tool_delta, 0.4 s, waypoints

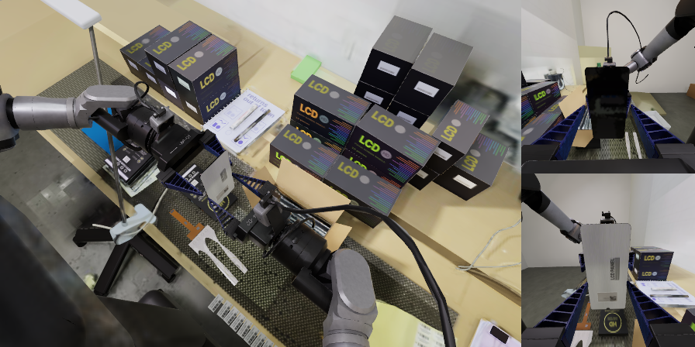R -78 537 252, -78 -8 62, 63 0 78, 73. L -96 510 266, 78 -8 -62, -62 0 -78, 87. Camera 749, 0 88 47, 100 0 0

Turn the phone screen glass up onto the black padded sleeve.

R500500500500500500495 L501501507499501500479
